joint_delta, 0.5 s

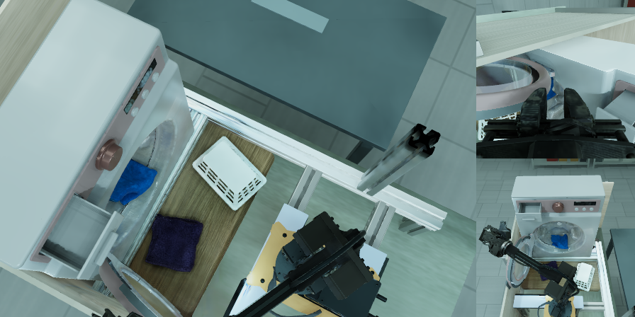R joints 62 -12 -1 -38 85 155, 222 212 391, 65 -9 -76, 76 -5 65, 19. Camera 86 94 1147, 11 -22 -97, -89 -46 0

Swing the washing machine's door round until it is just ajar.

R499548526598495534501
